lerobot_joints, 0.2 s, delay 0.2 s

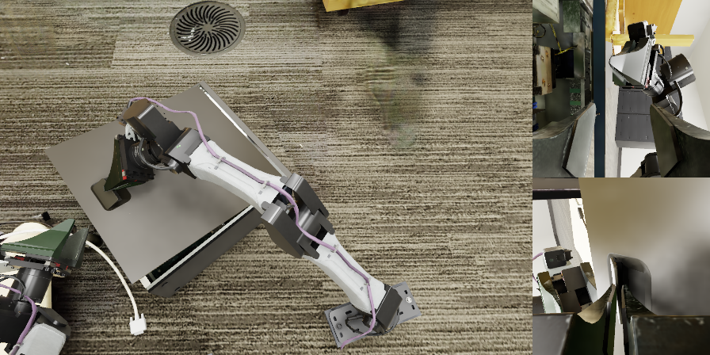R joints 36 143 130 -21 -38 57, 434 235 274, 17 88 -44, 10 -46 -88, 6. L joints 40 92 33 50 67 -80, 348 312 296, 89 -45 -6, 4 -5 100, 56. Camera 60 1 966, 37 -13 -92, -32 -95 0
{"right_j1.pos": 36.2, "right_j2.pos": 142.7, "right_j3.pos": 129.8, "right_j4.pos": -20.8, "right_j5.pos": -37.7, "right_j6.pos": 56.9, "right_grip.pos": 7, "left_j1.pos": 40.4, "left_j2.pos": 91.7, "left_j3.pos": 33.0, "left_j4.pos": 49.7, "left_j5.pos": 67.2, "left_j6.pos": -80.0, "left_grip.pos": 65}

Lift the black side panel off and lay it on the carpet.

{"right_j1.pos": 36.3, "right_j2.pos": 142.5, "right_j3.pos": 130.6, "right_j4.pos": -19.8, "right_j5.pos": -36.2, "right_j6.pos": 55.6, "right_grip.pos": 0, "left_j1.pos": 40.4, "left_j2.pos": 91.7, "left_j3.pos": 33.0, "left_j4.pos": 49.7, "left_j5.pos": 67.2, "left_j6.pos": -80.0, "left_grip.pos": 65}
